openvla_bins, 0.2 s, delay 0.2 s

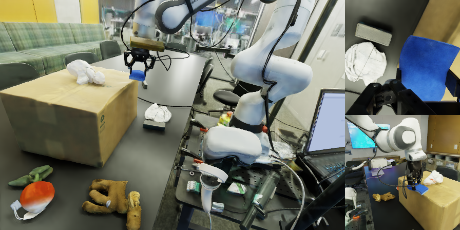R -163 -193 788, -23 80 56, -94 -4 -34, 62. Camera 566, 15 -86 -49

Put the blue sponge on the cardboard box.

114 125 133 127 137 133 64
